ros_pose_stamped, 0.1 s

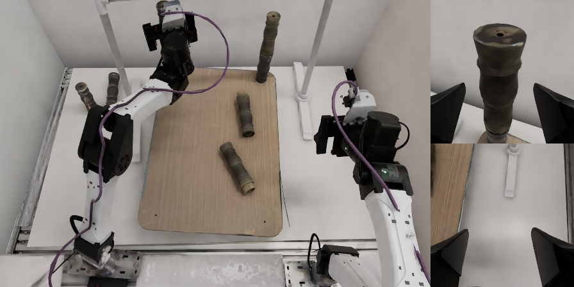R 306 -294 256, 85 12 -51, 14 -99 -1, 80. L 620 168 315, 93 36 12, 35 -93 8, 86. Camera -141 -3 961, 50 1 -87, 5 -100 1
right_pose: {position: {x: 0.3060, y: -0.2939, z: 0.2563}, orientation: {x: -0.868, y: -0.059, z: -0.493, w: 0.037}}
right_gripper: {position: 0.0798}
left_pose: {position: {x: 0.6198, y: 0.1685, z: 0.3150}, orientation: {x: -0.647, y: -0.147, z: -0.740, w: 0.108}}
left_gripper: {position: 0.0859}

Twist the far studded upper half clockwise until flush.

right_pose: {position: {x: 0.3058, y: -0.2938, z: 0.2562}, orientation: {x: -0.867, y: -0.059, z: -0.493, w: 0.037}}
right_gripper: {position: 0.0801}
left_pose: {position: {x: 0.6106, y: 0.1775, z: 0.2760}, orientation: {x: -0.654, y: -0.238, z: -0.670, w: 0.260}}
left_gripper: {position: 0.0856}
